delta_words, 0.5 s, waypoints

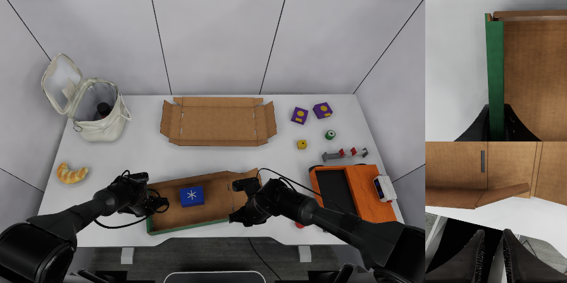R 106 770 167, -12 99 -2, 97 12 22, 16. L -200 823 205, 1 100 2, 98 -2 18, 9. Camera 856, 0 87 49, 100 0 0

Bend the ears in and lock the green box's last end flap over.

R right 12 down 6 near 3 tipnear 1 cw 3 tipleft 1 L left 3 down 5 near 6 tipnear 1 cw 1 close 9
